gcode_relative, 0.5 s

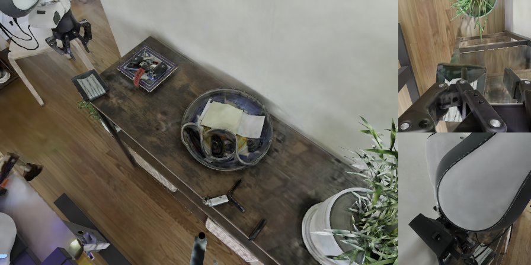R 522 268 87, 0 0 -100, 99 -14 0, 48. Camera 307 -437 728, 35 29 -89, 65 -76 1

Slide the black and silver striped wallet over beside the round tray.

G91 G1 X-12.1 Y10.9 Z-12.7 A0.3 B0.1 C-2.4 S47.5
